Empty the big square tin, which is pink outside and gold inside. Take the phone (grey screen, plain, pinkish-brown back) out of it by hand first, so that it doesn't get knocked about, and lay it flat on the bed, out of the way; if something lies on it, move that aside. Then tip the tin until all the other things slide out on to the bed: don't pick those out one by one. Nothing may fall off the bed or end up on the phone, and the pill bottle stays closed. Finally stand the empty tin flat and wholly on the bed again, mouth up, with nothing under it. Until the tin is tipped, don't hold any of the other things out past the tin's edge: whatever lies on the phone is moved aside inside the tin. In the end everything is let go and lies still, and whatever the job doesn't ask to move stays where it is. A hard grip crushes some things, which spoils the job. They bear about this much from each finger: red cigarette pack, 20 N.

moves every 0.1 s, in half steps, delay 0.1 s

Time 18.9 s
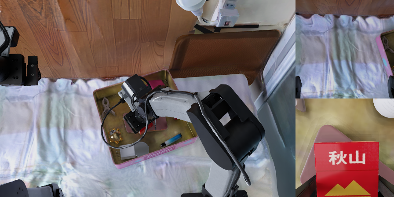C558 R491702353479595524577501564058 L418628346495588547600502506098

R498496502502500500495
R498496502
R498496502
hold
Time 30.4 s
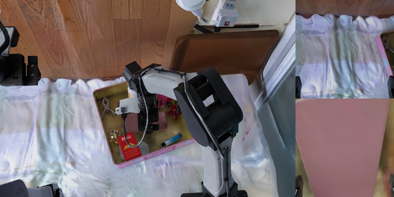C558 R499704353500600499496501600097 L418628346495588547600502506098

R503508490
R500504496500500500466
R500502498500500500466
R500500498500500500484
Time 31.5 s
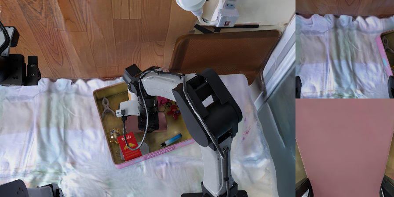C558 R501705350503600495496505600074 L418628346495588547600502506098

R486364519509500507490
R477336534519500514490
R475366538521500516490
R479412532519500514490
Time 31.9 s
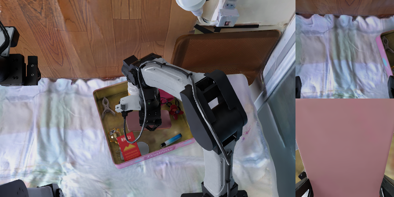C558 R501687350503600494496506600074 L418628346495588547600502506098

R486452523513500509490
R491464515509500507490
R490464517509500507490
R490464517509500507490
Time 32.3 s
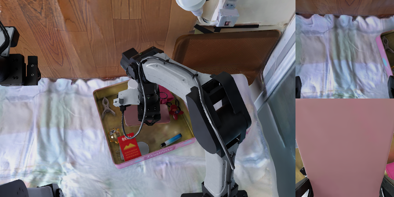C558 R500687351503600494496506600074 L418628346495588547600502506098

R491466515509500507490
R493472511509500507490
R497482508506500505490
R500490504
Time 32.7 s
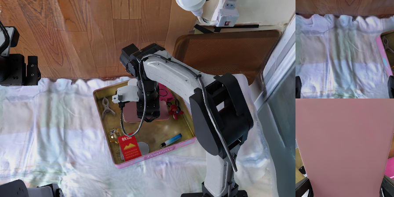C558 R499682353500600499496501600074 L418628346495588547600502506098

hold
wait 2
R520500500500510500490
R538500499500522500490
R560502497498536498490
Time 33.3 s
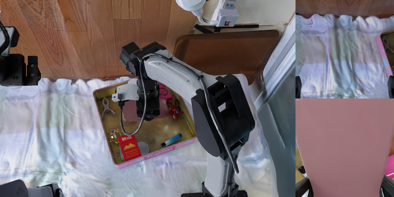C558 R501680354499600501501499600074 L418628346495588547600502506098

R579510489494546495490
R586518486492550495490
R588518484492552495490
R586516486494554497490
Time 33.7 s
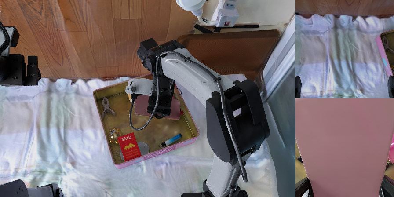C558 R512680354499600500523500597074 L418628346495588547600502506098

R583516487496554498490
R583518487494554497490
R581518487494554497490
R581518489494554497490
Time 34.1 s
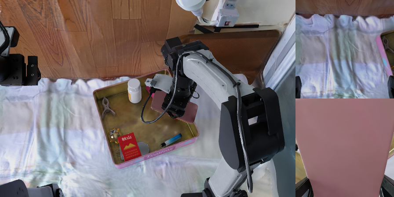C558 R528679353499600500552500585074 L418628346495588547600502506098

R579518487494554497490
R580518485494554497490
R580520485494552497490
R580520485494552497490
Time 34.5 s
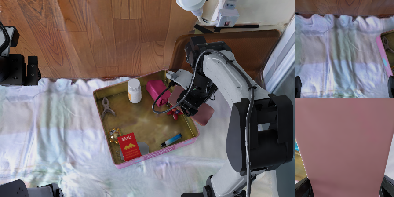C558 R541679353499600501574500567074 L418628346495588547600502506098

R580520485494552497490
R580520483494552499490
R580518483494552499490
R578520485494552499490
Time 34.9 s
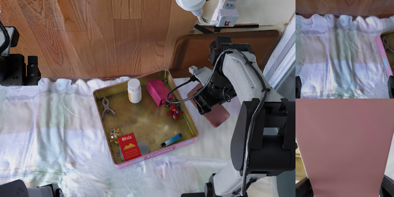C558 R554679353499600501590500544074 L418628346495588547600502506098

R576522485494552499490
R575534487494552499490
R575546489494552499490
R559574489492542501490
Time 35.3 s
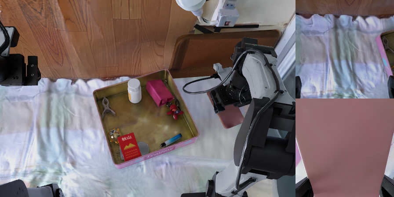C558 R566679353500600504598499521074 L418628346495588547600502506098

R540602481486532503490
R520600476484522503490
R508592475484514503490
R504582478488508503490
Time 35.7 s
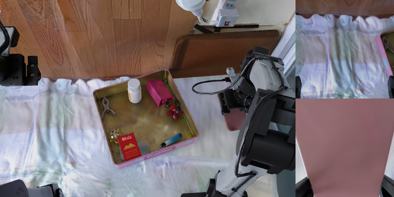C558 R571690354500600504600499508074 L418628346495588547600502506098

R502580478486506503490
R499574472486504503490
R498566474486504503490
R498552474488504503490
